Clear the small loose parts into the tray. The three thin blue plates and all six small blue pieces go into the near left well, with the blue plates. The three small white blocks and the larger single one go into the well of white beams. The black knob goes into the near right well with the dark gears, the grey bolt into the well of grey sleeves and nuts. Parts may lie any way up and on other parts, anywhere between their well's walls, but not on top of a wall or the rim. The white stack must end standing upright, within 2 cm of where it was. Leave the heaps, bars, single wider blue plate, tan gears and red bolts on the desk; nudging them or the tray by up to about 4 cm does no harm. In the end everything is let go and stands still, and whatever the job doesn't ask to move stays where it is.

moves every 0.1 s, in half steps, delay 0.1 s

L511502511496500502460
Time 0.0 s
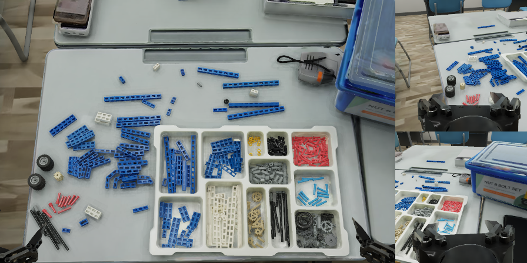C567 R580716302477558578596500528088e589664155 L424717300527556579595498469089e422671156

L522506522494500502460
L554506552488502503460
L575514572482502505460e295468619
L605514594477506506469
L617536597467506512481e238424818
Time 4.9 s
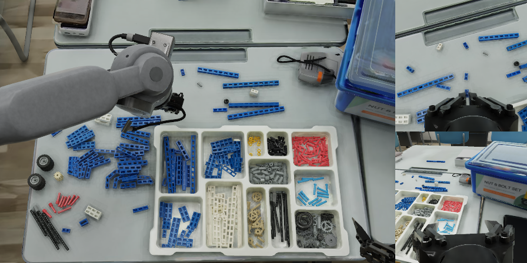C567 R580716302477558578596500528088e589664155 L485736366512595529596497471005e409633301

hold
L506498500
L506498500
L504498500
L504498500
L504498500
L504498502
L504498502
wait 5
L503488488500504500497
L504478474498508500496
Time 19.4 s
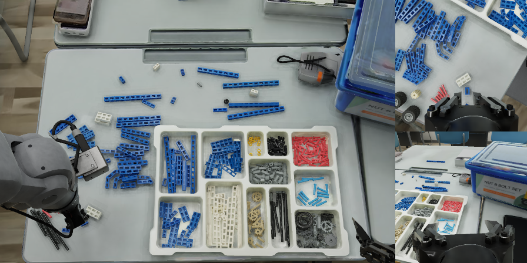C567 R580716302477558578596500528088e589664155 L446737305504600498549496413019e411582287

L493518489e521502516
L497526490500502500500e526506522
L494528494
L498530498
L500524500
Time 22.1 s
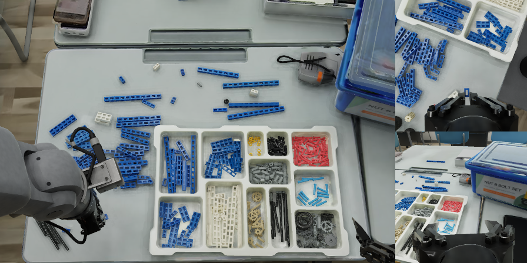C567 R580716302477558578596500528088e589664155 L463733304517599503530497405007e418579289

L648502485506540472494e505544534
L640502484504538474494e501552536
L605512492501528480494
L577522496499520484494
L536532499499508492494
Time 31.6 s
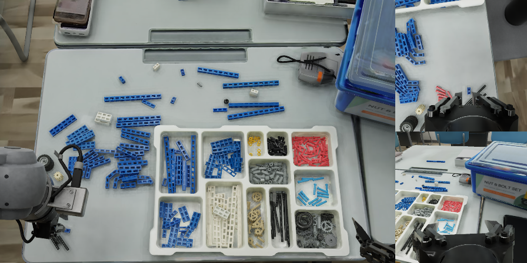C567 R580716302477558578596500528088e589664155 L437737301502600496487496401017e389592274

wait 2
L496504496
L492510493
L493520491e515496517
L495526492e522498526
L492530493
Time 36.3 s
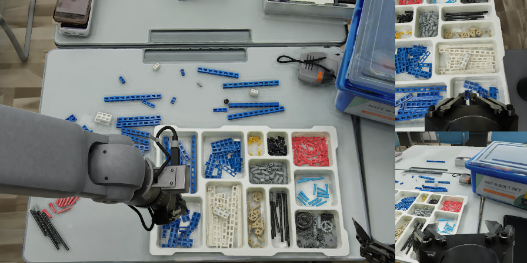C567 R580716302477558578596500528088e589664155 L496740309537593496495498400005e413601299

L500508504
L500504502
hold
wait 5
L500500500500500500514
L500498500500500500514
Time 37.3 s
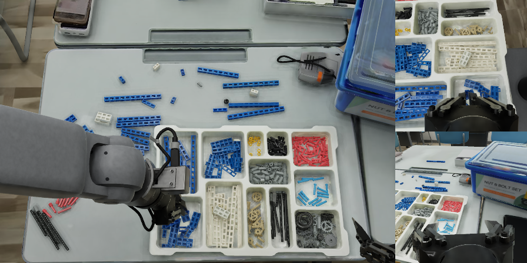C567 R580716302477558578596500528088e589664155 L496741309536593496495498400006e413603300

L500490500500500500511
L500482500
L500466502
L504452506
L510460533500500498500
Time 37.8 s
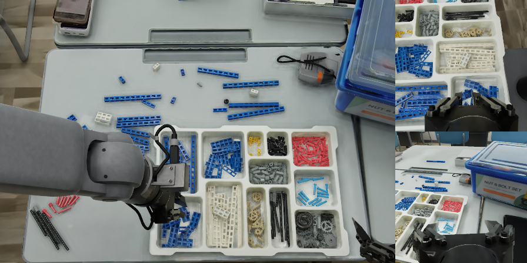C567 R580716302477558578596500528088e589664155 L496737309536593496495497400017e413601299

L516476557500498496500
L521490600502496496500
L527494624502494496500
L531498645502494496500
L533498649502494494500e532548530
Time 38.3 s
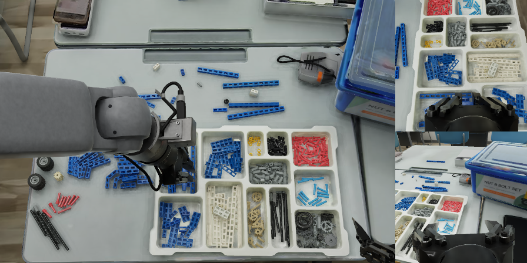C567 R580716302477558578596500528088e589664155 L501733328539592496496497400017e417600301

L531498651502492494500e530560530
L529498649500490494500
L527506624502494496500
L522514606502494498500
L511520563e517556513
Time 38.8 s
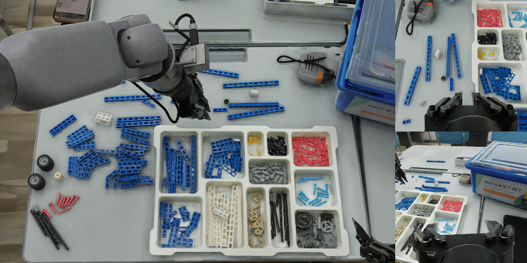C567 R580716302477558578596500528088e589664155 L508735363543590498501497400017e428612308

L505516536e498548506
L505508512
L504502504
hold
hold
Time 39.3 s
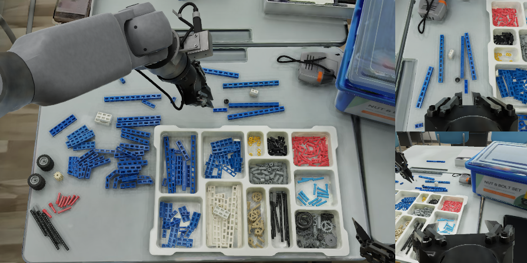C567 R580716302477558578596500528088e589664155 L509737367543590499502497400017e430620310

hold
L506510500
L512522501
L518534499
L518536501e506542504
L514530501e498540502
L512522501
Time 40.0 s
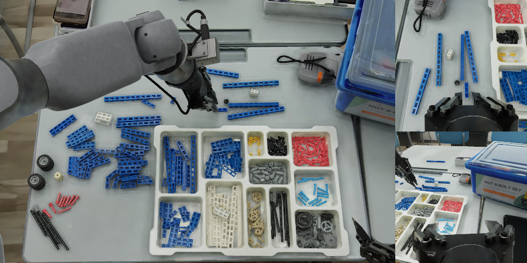C567 R580716302477558578596500528088e589664155 L512743368542591499502498400017e432625311

L506512502
L504508500
L502504500502500498484
L502502500502500498484
L500502498500500500490
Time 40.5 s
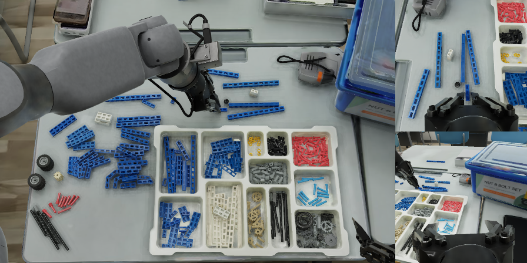C567 R580716302477558578596500528088e589664155 L513746368543590499502498400005e432628311

Le494510498
L500484498e488502497
L500466498
L502448500
L502440500
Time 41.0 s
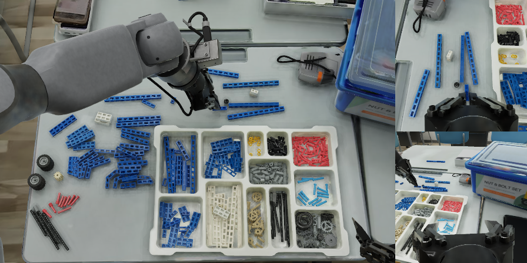C567 R580716302477558578596500528088e589664155 L513741368543590499502498400005e430627310

L502460500
L502484500
hold
hold
L495490484498502500497
L490478471498506500497
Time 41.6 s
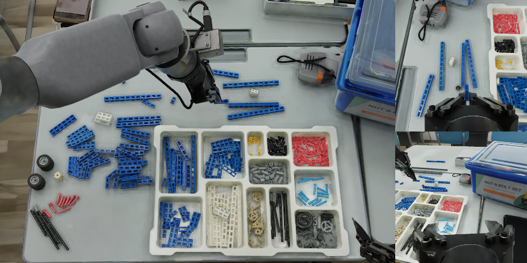C567 R580716302477558578596500528088e589664155 L514735367543590499502498400005e427622309

L476480440500512502497
L466490413502518502497
L457500381500522502497
L452500364500526504497
L451500354498528504497
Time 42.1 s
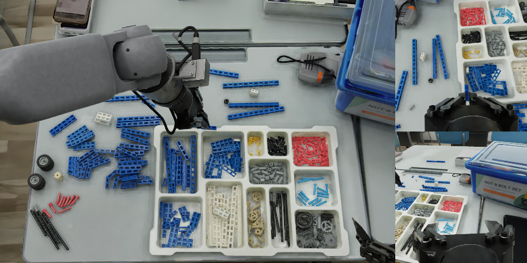C567 R580716302477558578596500528088e589664155 L506733348541591494489498401005e417616304

L453498354498528504496e427488457
L450500356500526504496e425494452
L457498354500526502496
L458500367500524502496
L459502379500522502496
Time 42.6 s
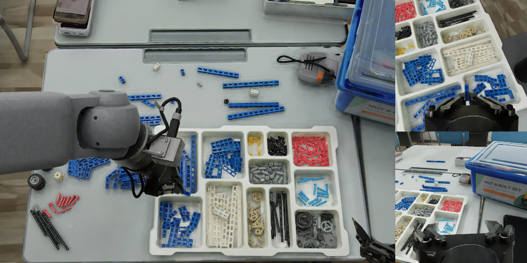C567 R580716302477558578596500528088e589664155 L493733314535593486466498406005e401612294

L470514412500516502496
L482524439498510500496
L490532469e494522502
L495538486
L500530496
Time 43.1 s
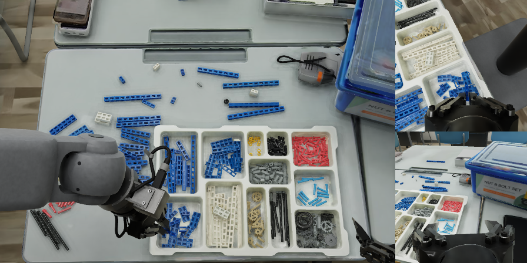C567 R580716302477558578596500528088e589664155 L488739298533593482457497410005e396613290

L500520500
L498510502
L498504502
hold
hold
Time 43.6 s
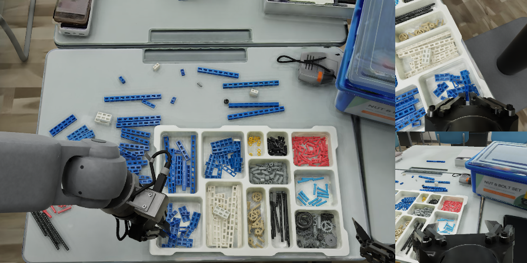C567 R580716302477558578596500528088e589664155 L488741298533593482457497410005e396615291

L500500502500500500514
L500500502500500500513
L500492500500502500511
L500482500
L500466504
L500454506502500502500
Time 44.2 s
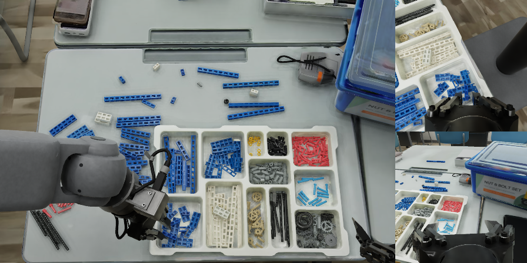C567 R580716302477558578596500528088e589664155 L487739298532593481456497410017e396613291

L492462533504504504500
L486474557506510506500
L471488600509514513500
L461496625511516517500
L455500645513518519500
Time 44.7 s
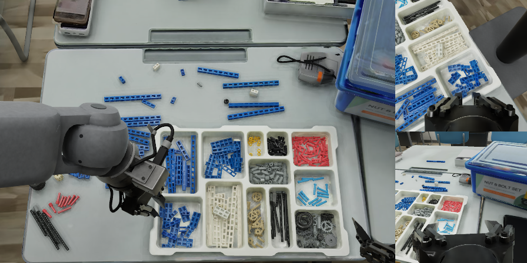C567 R580716302477558578596500528088e589664155 L482733314522596482448496415017e401607293

L451500649515518519500e544506531
L451498651515518519500e538516529
L457498645513518517500
L459498647515520517500
L453500649517520517500
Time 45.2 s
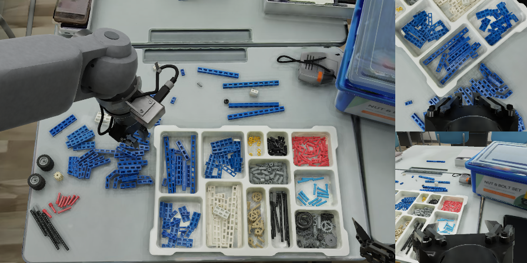C567 R580716302477558578596500528088e589664155 L472733346505599490434496425017e412608300

L449502645517518517500e540536527
L450500641517518515500e534546525
L465508616513514509500
L473514596511510509500
L482520559508506507500
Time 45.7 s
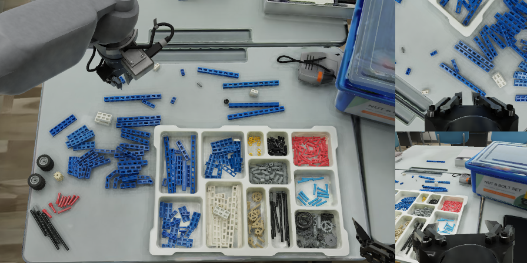C567 R580716302477558578596500528088e589664155 L461734380491600505422496437017e423615307

L488520531
L493512512e498522502
L498504504e494514500
hold
hold
